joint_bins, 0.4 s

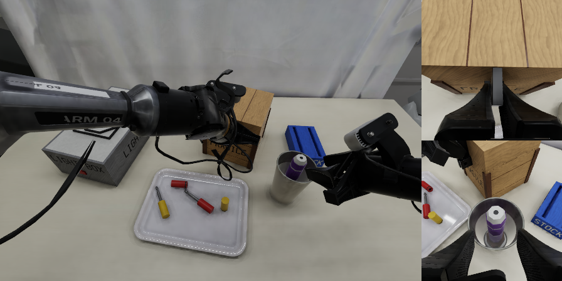R joints -14 59 -26 58 40 -87, 255 -238 171, 61 42 -67, 56 -83 -1, 47. L joints -51 116 -83 39 30 -58, 377 -61 139, 60 -24 -76, -38 -93 0, 8. Camera 20 -22 492, 68 0 -73, 2 -100 1

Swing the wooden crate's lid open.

128 128 128 128 128 128 123 128 120 117 144 130 120 9
